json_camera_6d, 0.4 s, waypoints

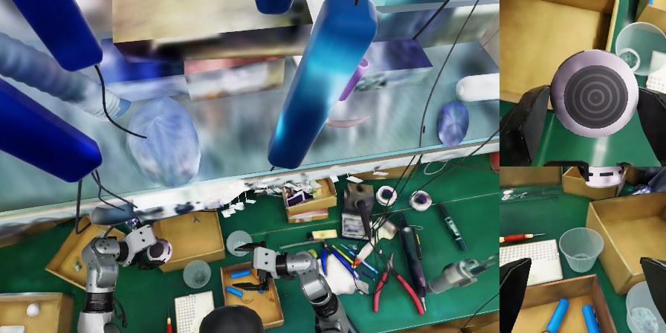R -30 255 893, -94 13 31, 5 -87 49, 81. L -243 223 930, 60 18 78, 39 79 -47, 64. Camera 1053, -2 -49 -87
{"right": {"position": [-0.030, 0.255, 0.893], "rotation": [-0.334, -0.477, -0.813, 0.047, -0.870, 0.492], "gripper": 0.081}, "left": {"position": [-0.243, 0.223, 0.930], "rotation": [0.704, -0.586, -0.401, 0.388, 0.790, -0.474], "gripper": 0.064}}

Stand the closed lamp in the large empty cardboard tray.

{"right": {"position": [-0.030, 0.255, 0.893], "rotation": [-0.334, -0.477, -0.813, 0.046, -0.870, 0.492], "gripper": 0.082}, "left": {"position": [-0.196, 0.165, 0.984], "rotation": [0.686, -0.671, -0.282, 0.528, 0.726, -0.441], "gripper": 0.052}}
